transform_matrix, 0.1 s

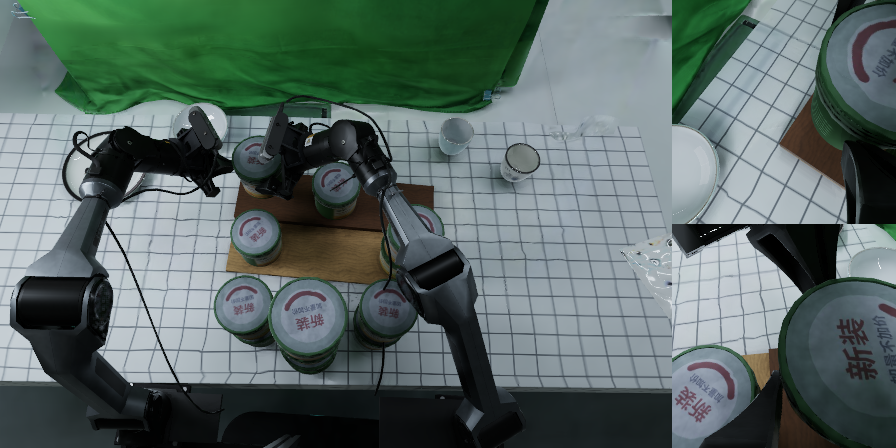R 447 104 149, 11 71 -69, 99 -15 0, 94. L 441 184 154, 34 -56 -76, -86 -51 -1, 0. Camera 12 -29 938, 38 0 -93, 4 -100 2
right matrix: 0.105 0.989 0.108 0.447 0.684 -0.151 0.714 0.104 0.722 -0.001 -0.692 0.149; gripper: 0.094
left matrix: 0.380 -0.860 0.341 0.441 -0.653 -0.510 -0.560 0.184 0.655 -0.010 -0.755 0.154; gripper: 0.000

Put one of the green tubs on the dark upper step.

right matrix: 0.024 0.997 0.076 0.440 0.654 -0.073 0.753 0.128 0.757 0.031 -0.653 0.146; gripper: 0.053
left matrix: 0.377 -0.860 0.344 0.437 -0.643 -0.510 -0.571 0.182 0.667 -0.006 -0.745 0.136
